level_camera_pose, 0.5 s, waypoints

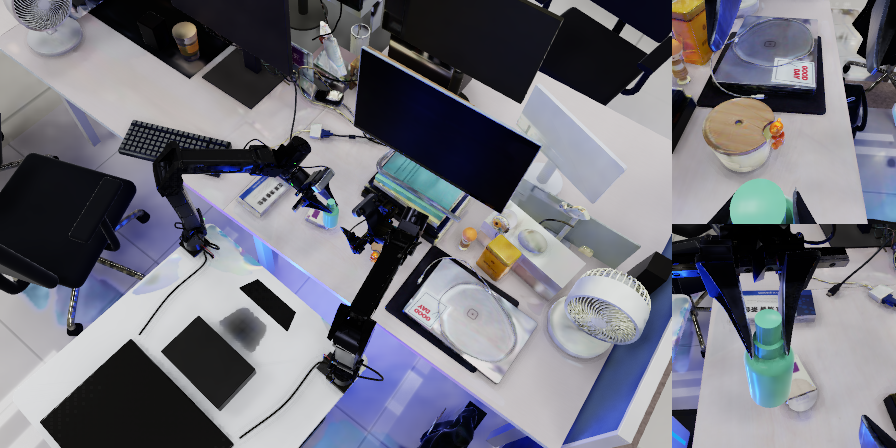R 87 1271 698, -65 43 63, 69 -2 73, 86. L 23 1312 756, 76 40 -51, -55 -2 -84, 25. Camera 1535, 2 88 47, 100 -3 0
R522818424435543563569498573086 L506828439576540449445498416025

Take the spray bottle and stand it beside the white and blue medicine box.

R522819424434544562569501573088 L506828439576540449445498416000
